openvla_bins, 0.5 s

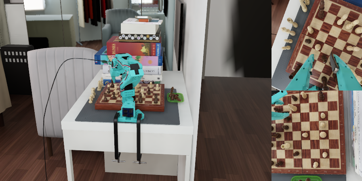R -73 -42 1288, -19 61 77, 95 -9 31, 22. Camera 492, -1 -94 -34

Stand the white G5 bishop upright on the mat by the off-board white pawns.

125 132 130 126 122 125 51
